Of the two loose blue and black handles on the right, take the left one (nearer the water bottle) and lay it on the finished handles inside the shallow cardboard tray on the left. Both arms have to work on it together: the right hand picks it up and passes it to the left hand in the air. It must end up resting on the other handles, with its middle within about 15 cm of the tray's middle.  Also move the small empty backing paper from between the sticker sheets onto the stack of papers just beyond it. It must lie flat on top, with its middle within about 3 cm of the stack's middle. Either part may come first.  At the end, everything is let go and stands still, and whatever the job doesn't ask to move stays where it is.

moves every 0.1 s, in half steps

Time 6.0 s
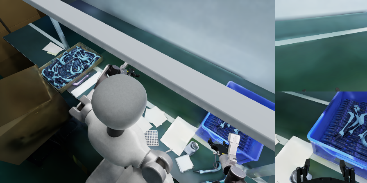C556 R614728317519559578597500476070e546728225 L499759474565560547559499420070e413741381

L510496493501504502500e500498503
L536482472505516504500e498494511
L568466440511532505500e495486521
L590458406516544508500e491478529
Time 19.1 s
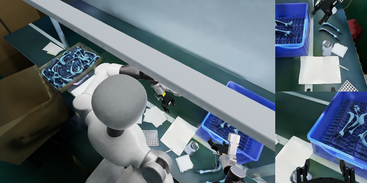C556 R614728317519559578597500476070e546728225 L553716363550579465437505422049e452688415

hold
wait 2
Re499500498
R501502502e498496497
R502504503502502499500e497494492
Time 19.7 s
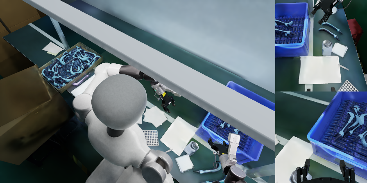C556 R614728317519559579597500476070e546728225 L553716363550579465437505422050e452688415

R503506505503504500500e495490489
R503508508e494486485
R506512508503504500500e493482483
R507514507504508502500e491480480
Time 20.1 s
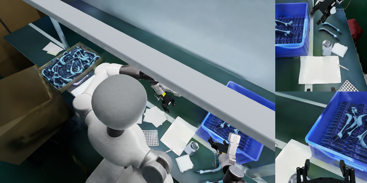C556 R616729318523556580596501472070e544725222 L553716363550579465437505422050e452688415

R506518505505510504500e488478476
R506518505503512505500e488474476
R508522504503514508500e491472477
R510526500504516509500e491468477
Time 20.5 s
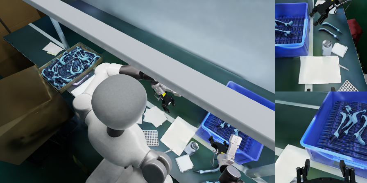C556 R618732319529553580592507462070e542720217 L553716363550579465437505422050e452688415

R511532495503520510500e490466475
R512538489502524513500e491464477
R511544485500524517500e494464477
R510552476497526520500e495462479
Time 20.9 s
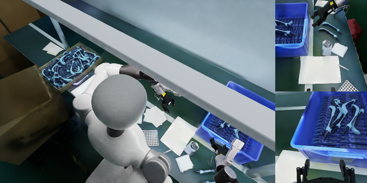C556 R622739317537555575583517446070e541713213 L553716363550579465437505422050e452688415

R510556469495530521500e496462481
R504564460492532523500e494462482
R498568455490532524500e497462485
R493572449487530524500e498464487
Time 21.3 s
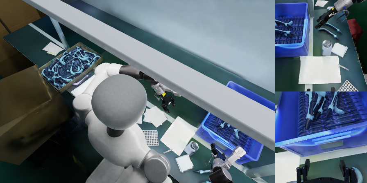C556 R623751308544565562564526427070e540706209 L553716363550579465437505422050e452688415

R487574443484530526500e499466488
R480572441484528526500e500466490
R473566441483526524500e500468490
R470562440482524523500e500472493
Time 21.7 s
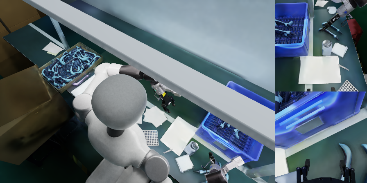C556 R620765296542579545542527413070e540700207 L553716363550579465437505422050e452688415

R467554447482520520500e501476494
R468546452484518519500e502478496
R472536461489514515500e502482496
R479526471491510511500e500488497
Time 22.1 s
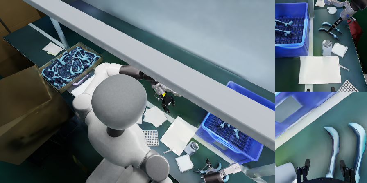C556 R614773287537587532528522407070e540696207 L553716363550579465437505422050e452688415

R484516482493506507500e502492499
R493508493e502496499
R497504500
hold
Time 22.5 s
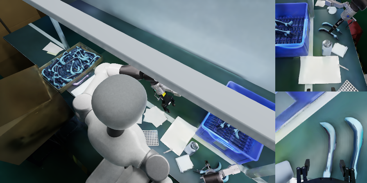C556 R613775285536589529526521406070e540695207 L553716363550579465437505422050e452688415

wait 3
R495508496494504499491
R491516494488508496491
R486520498486508498484e509524509
R486520500487508499488e510528510
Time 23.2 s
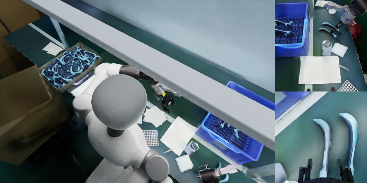C556 R612778283539590518520511403056e542697208 L553716363550579465437505422050e452688415

R495508506494504499493
R495508506493504497488
R493512500490506497489
R490512503492504499493
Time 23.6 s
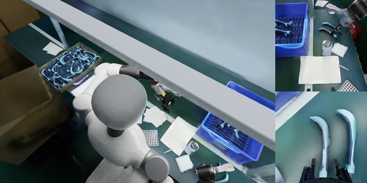C556 R611781283541591511516505401042e545698209 L553716363550579465437505422050e452688415

R494506502
R495508503497500500494
R498510501496502501494
R498510501496502501500
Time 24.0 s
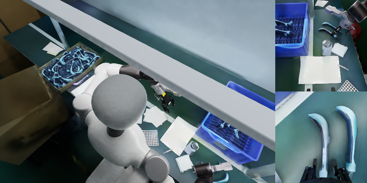C556 R610783283541591508515502401036e547698210 L553716363550579465437505422050e452688415

R500508500
R499510498496502498500
R499508498
R498506501
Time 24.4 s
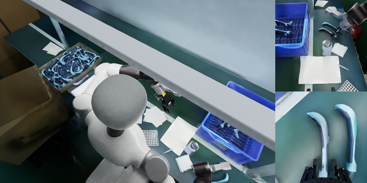C556 R609784283542591505513500401036e549698211 L553716363550579465437505422050e452688415

R500506500
R501508502
R501508502
R503508500
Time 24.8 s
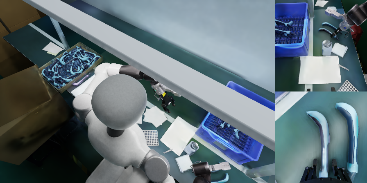C556 R609786283542591505513500401036e550698211 L553716363550579465437505422050e452688415

R502506499
R500506500
R500508500
R501508502
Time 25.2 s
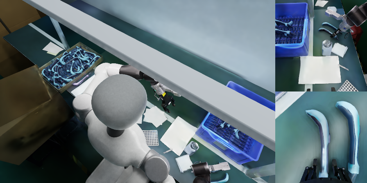C556 R609787283542591505513500401036e550698211 L553716363550579465437505422050e452688415

R503506500
hold
hold
hold
hold
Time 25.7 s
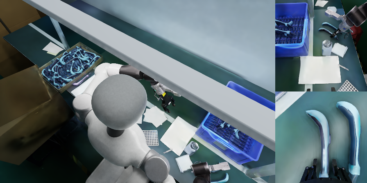C556 R610788283542591506513500401036e551698211 L553716363550579465437505422050e452688415

R499502498500500500466
R499502498500500500466
R500500500500500500478
R500500500500500500483
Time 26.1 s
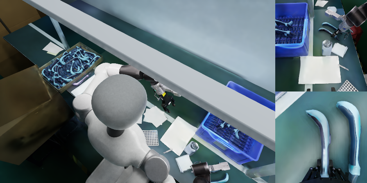C556 R610788283542591506514500401019e551698211 L553716363550579465437505422050e452688415

R500500500500500500483
R500500500500500500483
R500488500
R500476500
R500468503
R500478503
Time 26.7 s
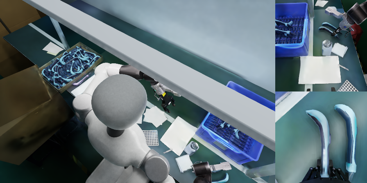C556 R610784282542591505513500401019e549698210 L553716363550579465437505422050e452688415

R499478498504494499490
R498474497506488501490
R499480496503492500490
R501478494504492499490
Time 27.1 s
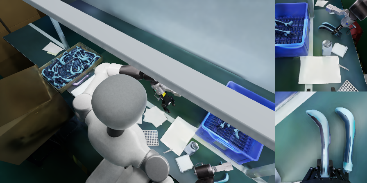C556 R610780282541591510519503402019e544698208 L553716363550579465437505422050e452688415

R499472496506486498490e454512486
R500480493503492498490e463516492
R500480497506494498490
R499472498507488500490
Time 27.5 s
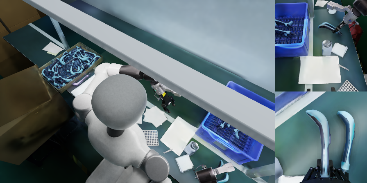C556 R609776281540590517527506404019e537700207 L553716363550579465437505422050e452688415

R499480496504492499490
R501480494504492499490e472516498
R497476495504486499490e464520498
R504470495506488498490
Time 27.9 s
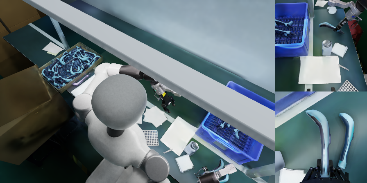C556 R609773279539590522534508406019e532701206 L553716363550579465437505422050e452688415

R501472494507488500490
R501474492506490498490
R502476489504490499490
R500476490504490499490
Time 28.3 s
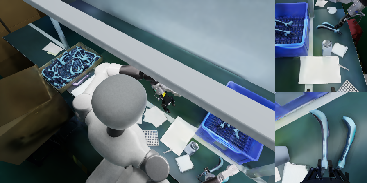C556 R609767279536588530542513410015e527700205 L553716363550579465437505422050e452688415

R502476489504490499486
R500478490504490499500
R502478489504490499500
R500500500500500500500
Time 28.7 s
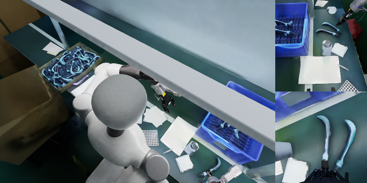C556 R609763277534587535548516414000e525699204 L553716363550579465437505422050e452688415

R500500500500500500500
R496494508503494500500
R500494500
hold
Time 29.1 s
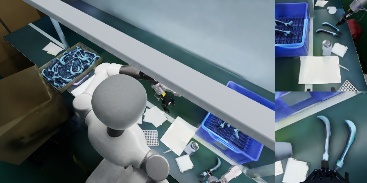C556 R609763278534587536549517415000e525699204 L553716363550579465437505422050e452688415

hold
R504510502496502498514
R508522504495504496509
R505526514498502497507
R503518510498500497500
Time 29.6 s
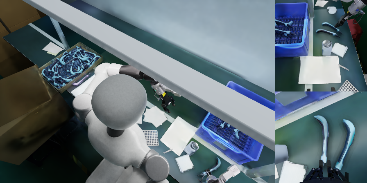C556 R610767278536587533547513413010e526700205 L553716363550579465437505422050e452688415

R504518509496502498507
R507522510495502496507
R506526513495502496505
R506518508
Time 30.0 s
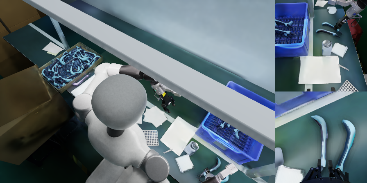C556 R611771279539587529546509412016e529701205 L553716363550579465437505422050e452688415

R505518511498502497509
R509522509497504495509
R507526510495502496506
R506518508
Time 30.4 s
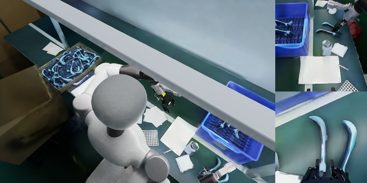C556 R613776280542587526544505410025e532703206 L553716363550579465437505422050e452688415

R503516508496502498508
R506518505496502498507
R504518509498502497505
R507516507
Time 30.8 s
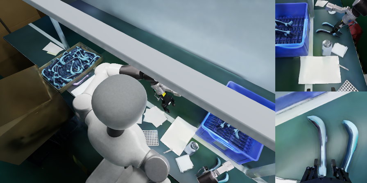C556 R614780281544587523542502409032e534704207 L553716363550579465437505422050e452688415

R503512508499500498500
R503510505
R502512503497500500500
R502512503
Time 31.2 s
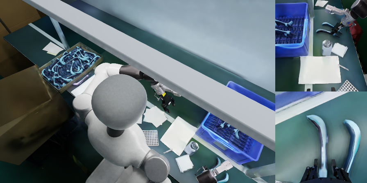C556 R614782282544587521542500409032e536704208 L553716363550579465437505422050e452688415

R503510505
R502508503499502498500
R502508503
R501504504
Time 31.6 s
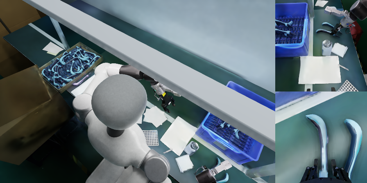C556 R614784282545587520541500409032e537705208 L553716363550579465437505422050e452688415

R502504503
R501506502
R501508502
R500508503
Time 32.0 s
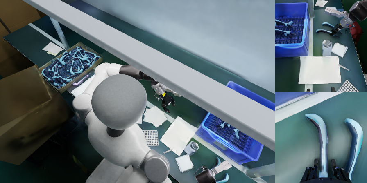C556 R615785282545587520541499409032e538705208 L553716363550579465437505422050e452688415

R500506503
R501504502
R501506502
R501508502
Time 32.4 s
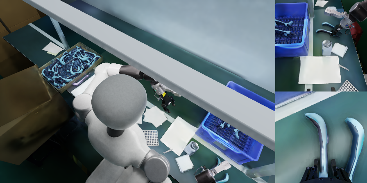C556 R615787282545587520541499409032e538705209 L553716363550579465437505422050e452688415

R500508503
R501506504
R502502503
hold
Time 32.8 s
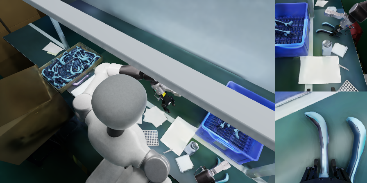C556 R615788282545587520541500409032e538706209 L553716363550579465437505422050e452688415

hold
hold
R501500502500500500469
R500500500500500500469
R498500501500500500481
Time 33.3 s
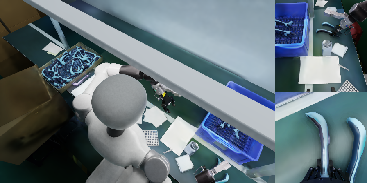C556 R615788282545587520541500409019e539706209 L553716363550579465437505422050e452688415

R500500500500500500483
R500500500500500500483
R500502500500500500483
R498488501
R500476500
R501468502
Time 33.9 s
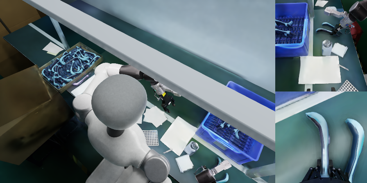C556 R615785282545587520541500409019e538705208 L553716363550579465437505422050e452688415

R500478500
R498478501507496500490
R498474501510494500490
R500478497506498501490
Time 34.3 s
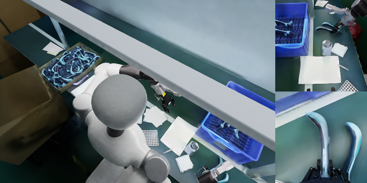C556 R615781283544586525543503410019e535704207 L553716363550579465437505422050e452688415

R500478500508496501490
R500472503511494502490
R502472496511496502490
R502472499511496502490
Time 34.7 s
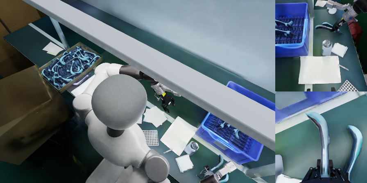C556 R614775284542584534547512413019e532702206 L553716363550579465437505422050e452688415

R501474494510496500490
R502472496510494500490
R501474494511494502490
R504472495511496502490e482506498
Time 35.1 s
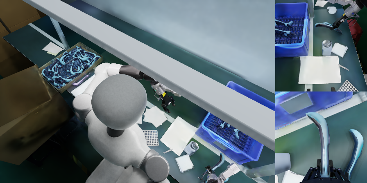C556 R614770284539582543551519416019e529701205 L553716363550579465437505422050e452688415

R503474493511496502490e483508500
R504470499513496501490
R503472498511496502490
R502472496511496502490
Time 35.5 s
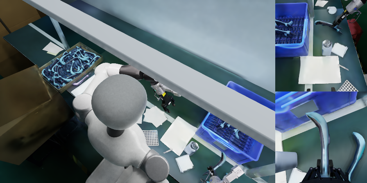C556 R614764284536578551554528420019e526701205 L553716363550579465437505422050e452688415

R502472496510496500490
R502472496510494500490
R502472496511494502490
R503472493511496502490
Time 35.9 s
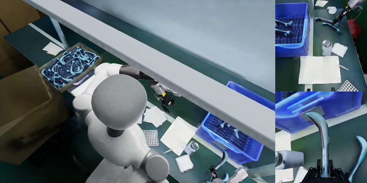C556 R614758284532574559557535426019e525700205 L553716363550579465437505422050e452688415

R502470496511496502490e496506501
R502470496511494502490e497506502
R504480499508498501490
R505494497
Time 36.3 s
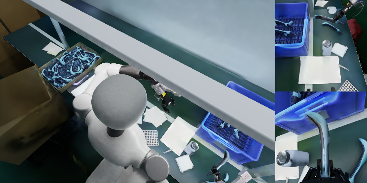C556 R614754284529570565558540430019e525700205 L553716363550579465437505422050e452688415

hold
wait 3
R502494516499494496490e508500501
R504484564502478486490e533504506
R497468627506456471490e567508511
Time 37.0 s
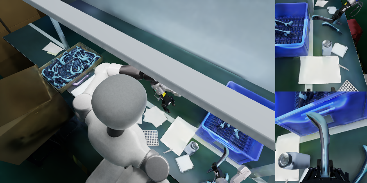C556 R615751292528568568568536436019e530700206 L553716363550579465437505422050e452688415

R477452678510436459490e594508522
R443438707508420450490e614502532
R405432712508406443490e626490546
R369436691507396441490e625478556
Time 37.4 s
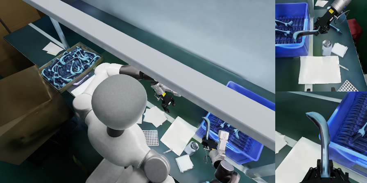C556 R605741327510557581598510481019e549701211 L553716363550579465437505422050e452688415

R349456649501396443490e616466563
R346476604497402443490e598458563
R365492562494414450490e578454558
R398504529493434463490e557460545
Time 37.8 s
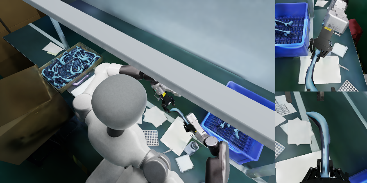C556 R574736350475562574580470552019e570693223 L553716363550579465437505422050e452688415

R441506510495460476490e531474527
R475504503499484491490e513490511
R491502501
R496500501
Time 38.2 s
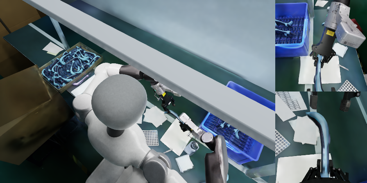C556 R569736351471565570571466562019e573690226 L553716363550579465437505422050e452688414

R496500501
R496500501
R496500501
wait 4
L513524494504502499500
L522546487510502497500
L515538487507502500500
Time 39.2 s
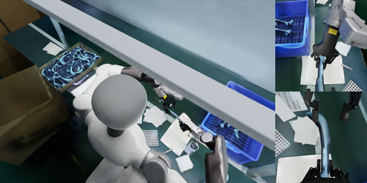C556 R569736351470565570571466562019e573690227 L556721362551580468437509423050e454689414

L509532489504502499494e507488500
L511534492504502499494e506482501
L507528500
L504520499503500500500
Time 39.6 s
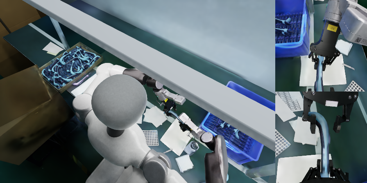C556 R569736351470565570571466562019e573690227 L558727361550581469436511424044e455688414

L504520499
L503522498e498482501
L502518499e498474504
L501514509
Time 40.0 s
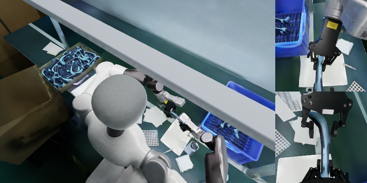C556 R569736351470565570571466562019e573690227 L558730360551581469436511424044e455686414

L502514506
L502516503
L502518503e497482502
L501512504500500500460e497474502
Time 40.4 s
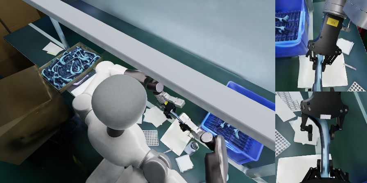C556 R569736351470565570571466562019e573690227 L559733360550581469436511424038e455684414

L500504510503500500460
L501500504502498499468
L498500501500500500475
L498500501500500500475
